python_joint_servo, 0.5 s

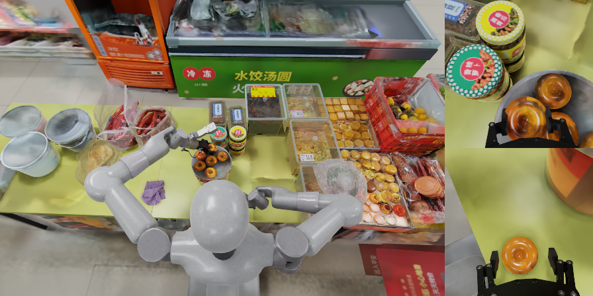R joints 72 52 -109 -125 76 31 -12, 277 -6 56, 16 57 -80, 92 -39 -9, 70. L joints -106 44 114 -90 -83 35 -23, 523 85 227, 32 -54 -78, -87 -49 -2, 49. Camera -121 -10 1284, 52 3 -85, 4 -100 -1
right.servo_j([1.256, 0.909, -1.908, -2.177, 1.333, 0.541, -0.216])
right.gripper.move(0.070)
left.servo_j([-1.849, 0.764, 1.986, -1.569, -1.448, 0.603, -0.398])
left.gripper.move(0.049)

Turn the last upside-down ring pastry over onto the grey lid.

right.servo_j([1.239, 0.877, -1.916, -2.194, 1.327, 0.558, -0.296])
right.gripper.move(0.071)
left.servo_j([-1.851, 0.718, 1.991, -1.518, -1.453, 0.637, -0.417])
left.gripper.move(0.008)
